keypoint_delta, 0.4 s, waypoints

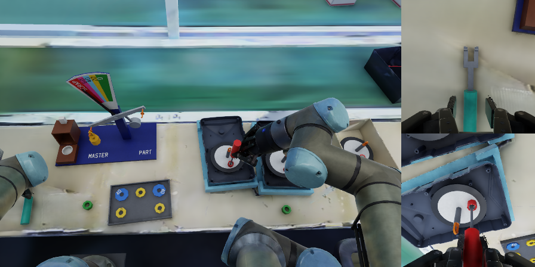R 138 653 343, -50 85 15, -28 0 -96, 22. L -531 746 222, 0 100 0, 98 0 22, 43. Camera 799, 3 85 53, 100 -4 0

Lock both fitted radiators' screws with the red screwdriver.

R480499469538501529533501582 L500500500496500498505500500
